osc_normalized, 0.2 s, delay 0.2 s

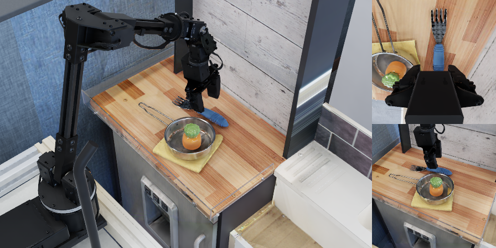R 342 47 61, 4 -17 -98, 97 25 0, 45. Camera -184 -559 816, 43 55 -72, 78 -62 0

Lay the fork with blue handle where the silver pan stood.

[0.036, 0.004, -0.068, -0.067, -0.007, -0.003, -0.80]
